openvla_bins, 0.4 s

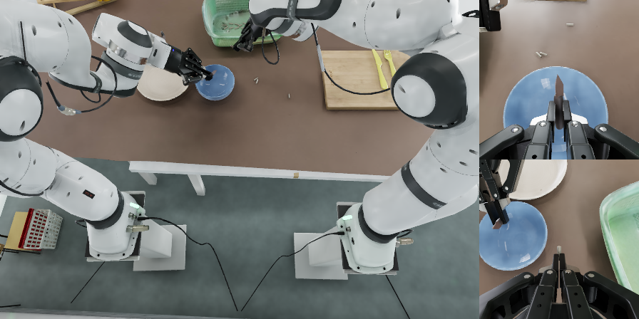R -7 -363 998, -55 25 80, 17 -90 40, 4. L -103 -271 1002, 77 21 61, 4 93 -37, 11. Camera 923, 0 -37 -93

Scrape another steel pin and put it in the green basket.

147 96 136 125 137 140 0 128 128 128 128 128 128 0
